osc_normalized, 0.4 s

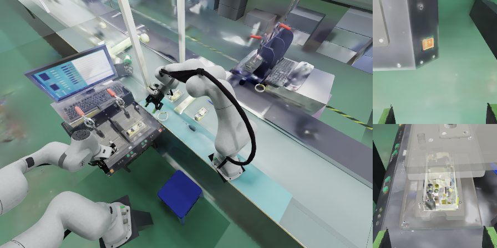R 561 -51 104, -33 82 -46, 93 36 -3, 87. L 262 346 112, -6 18 -98, -94 -35 -1, 88. Camera -204 11 1035, 47 -24 -85, -45 -89 0

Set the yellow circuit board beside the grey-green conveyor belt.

[-0.024, 0.093, -0.174, -0.004, -0.002, -0.002, -1.00, 0.000, 0.000, 0.000, 0.000, 0.000, 0.000, -0.99]
